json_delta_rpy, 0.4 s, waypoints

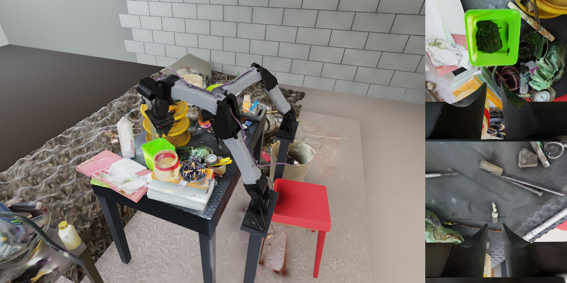R 290 -4 42, 8 -15 -98, -82 -57 2, 23. L 448 260 216, 40 -20 -89, -44 -90 0, 22. Camera -94 985 807, 32 -74 -58, -92 -39 -1

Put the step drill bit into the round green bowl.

{"right": {"position": {"x": -3.6, "y": 5.9, "z": -12.1}, "rotation": {"roll": 0.0, "pitch": 0.0, "yaw": -0.9}}, "left": {"position": {"x": 0.0, "y": -0.3, "z": -0.1}, "rotation": {"roll": -0.1, "pitch": 0.0, "yaw": 0.0}, "grip": 0.25}}
